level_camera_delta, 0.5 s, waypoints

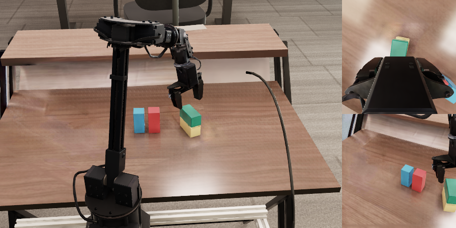R 41 517 841, 17 98 -9, -80 9 -59, 51. Camera 607, 0 55 83, 100 0 0

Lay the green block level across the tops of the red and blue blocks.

R507511499510515518501
